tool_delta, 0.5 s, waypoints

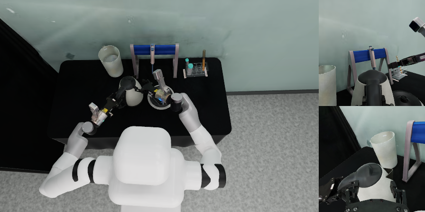R -119 975 522, -78 26 57, 62 34 70, 69. L -246 1025 473, 58 -1 81, 81 0 -58, 34. Camera 1210, -1 93 37, 100 1 0

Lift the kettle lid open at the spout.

R506495556500500500500 L497501500500498500466
